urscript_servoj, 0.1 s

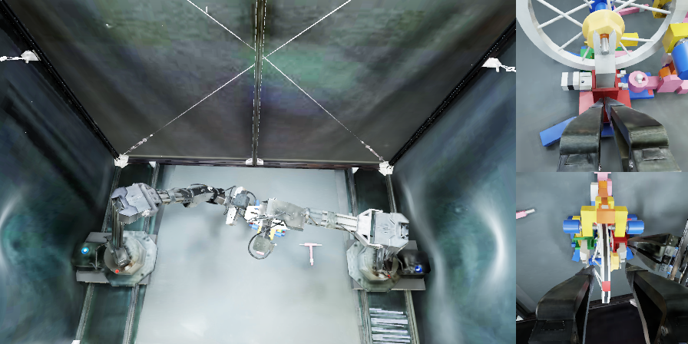R joints -12 13 -10 -5 85 -87, 107 -52 207, 9 0 -100, 23 97 2, 28. L joints 36 23 26 -98 40 131, 173 -10 68, -20 -83 -52, -97 24 -1, 0. Camera -202 5 1269, 43 -2 -90, 2 -100 3
servoj([-0.2090, 0.2313, -0.1795, -0.0785, 1.4894, -1.5187]) # right
rq_move(134) # right
servoj([0.6228, 0.3956, 0.4502, -1.7042, 0.6926, 2.2836]) # left
rq_move(255) # left

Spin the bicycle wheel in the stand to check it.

servoj([-0.2083, 0.1413, -0.0641, -0.0823, 1.3534, -1.4797]) # right
rq_move(129) # right
servoj([0.6180, 0.3954, 0.4495, -1.7044, 0.6917, 2.2863]) # left
